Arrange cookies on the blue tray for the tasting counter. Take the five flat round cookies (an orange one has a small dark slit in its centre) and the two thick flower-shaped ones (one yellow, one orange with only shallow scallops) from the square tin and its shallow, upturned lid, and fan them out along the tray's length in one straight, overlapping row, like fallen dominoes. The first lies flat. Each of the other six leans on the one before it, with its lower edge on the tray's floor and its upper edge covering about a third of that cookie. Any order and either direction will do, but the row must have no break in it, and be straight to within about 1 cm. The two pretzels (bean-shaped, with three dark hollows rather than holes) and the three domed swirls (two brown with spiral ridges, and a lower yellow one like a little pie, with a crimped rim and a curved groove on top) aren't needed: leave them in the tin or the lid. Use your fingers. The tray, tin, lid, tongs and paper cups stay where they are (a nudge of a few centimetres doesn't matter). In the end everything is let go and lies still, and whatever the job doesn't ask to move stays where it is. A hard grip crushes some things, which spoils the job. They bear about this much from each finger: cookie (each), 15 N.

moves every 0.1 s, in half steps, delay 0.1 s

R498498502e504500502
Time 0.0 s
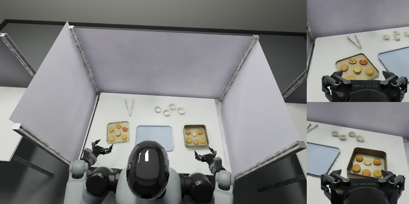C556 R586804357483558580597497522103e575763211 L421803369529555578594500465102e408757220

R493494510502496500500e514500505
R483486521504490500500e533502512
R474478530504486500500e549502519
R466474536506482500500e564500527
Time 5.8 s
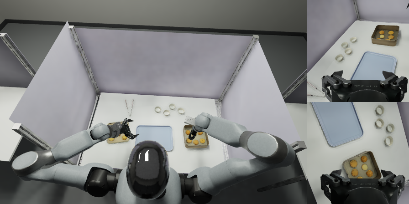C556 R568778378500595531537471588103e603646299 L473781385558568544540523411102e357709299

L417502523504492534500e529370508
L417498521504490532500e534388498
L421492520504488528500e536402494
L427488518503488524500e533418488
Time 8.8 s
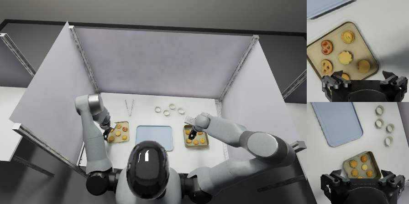C556 R568778378500595531537471588103e603646299 L417835393500600500460500408102e426673363

hold
hold
L500506498500500500460
L500512498500500500460
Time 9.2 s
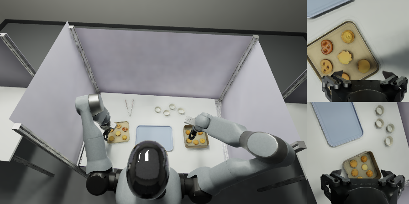C556 R568778378500595531537471588103e603646299 L417835393500600500460500408097e426673363

L500512496500500500460
L500510498500500500477e478510499
L500512498500500500489e474510497
L502512496
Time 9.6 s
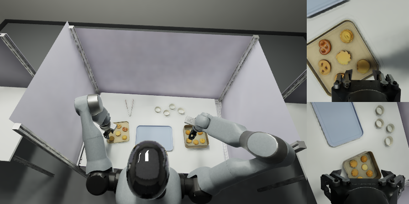C556 R568778378500595531537471588103e603646299 L416837393499600501460500408052e424675363

L502512498
L500512500
L500510498
L500510500
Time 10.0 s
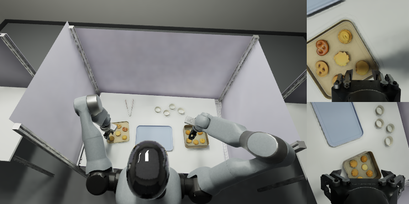C556 R568778378500595531537471588103e603646299 L416840392499600500460500408050e423677364

L502512500e484512501
L502512500e484512501
L502512500
L500512500
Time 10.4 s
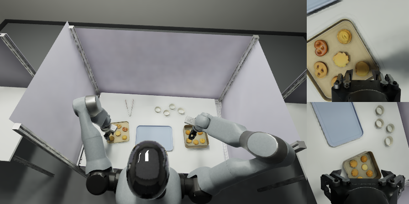C556 R568778378500595531537471588103e603646299 L417842392499600500460500408050e421679364

L498510502
L500510502
L502510502
L500510502
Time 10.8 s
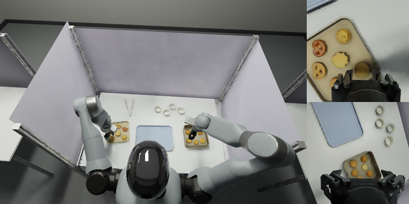C556 R568778378500595531537471588103e603646299 L416844391499600500460500408050e421680365

L500508502
L500508502
L500508502
L500510502
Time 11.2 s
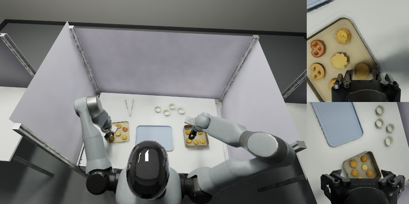C556 R568778378500595531537471588103e603646299 L416846391499600500460500408050e421682366

L500510502
L500508502
L500500500
L500500500
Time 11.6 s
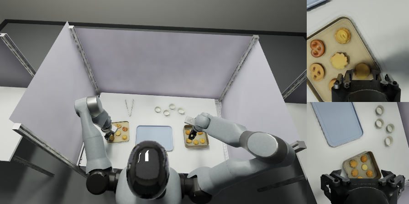C556 R568778378500595531537471588103e603646299 L416846392499600501460500408050e421683366

L500500500
L500498498
L500496498
L500496498
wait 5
L500498500500500500495
L500496500500500500495
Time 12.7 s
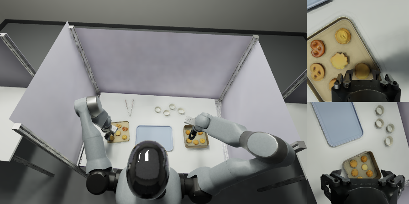C556 R568778378500595531537471588103e603646299 L416846392500600500460500408049e421682366

L500498500500500500494
L500500500500500500494
L500500500500500500494
L500500500500500500494
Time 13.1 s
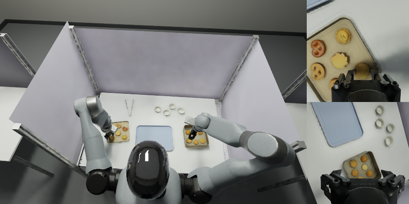C556 R568778378500595531537471588103e603646299 L416846392500600501460500408042e421682366

L500500500500500500494
L500500500500500500495
hold
R508520502498504500495 L502474500500500500495
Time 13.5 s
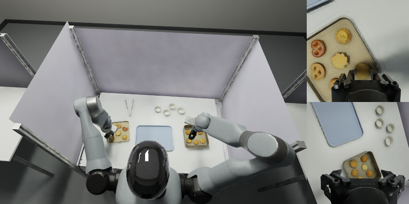C556 R568778378500595531537471588103e603646299 L416846392500600501460500408038e421681365

R516538503494508500495 L504450500500500500507
R522558503490512503494e465496562 L520452503
R526568507488512503494e454496573 L534466500500496500500
R530554502490510499494 L532478500
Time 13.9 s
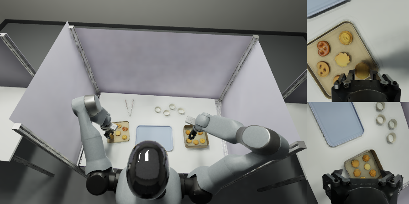C556 R570786379499596527543475587097e601647306 L418838392499600500461500408038e421675363

R526550503492510500494 L546488503500494498500
R522554505492510500494e479516557 L564496502500488500500e508500502
R524558503490510501494e475516561 L574498504500488500500e508502504
R526556505490510499494 L576498500500488498500
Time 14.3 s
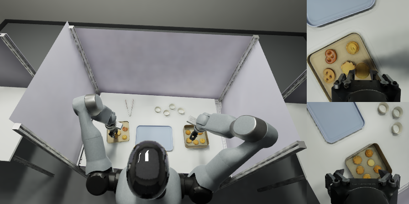C556 R575796380501598521549481585089e597649318 L428835393499600501468500405038e424673362

R524556505492510500494 L576500500500488500500
R524556505492510502494 L578500500498490500500
R514536503494508502494e490518533 L550500499e494510504
R516536503494508500494e486518535 L546500503500492500500e486512505
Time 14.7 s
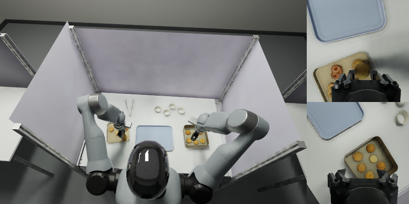C556 R579806381501599516555486583082e596655328 L443835392499600500475500403038e428674364

R520546503492508500494 L560500505502486500500
R524556503490510503494 L580498504500488498500
R516536501494506500494 L550500505500494498500
R516536503494506500494 L548500505502494500500e494518508
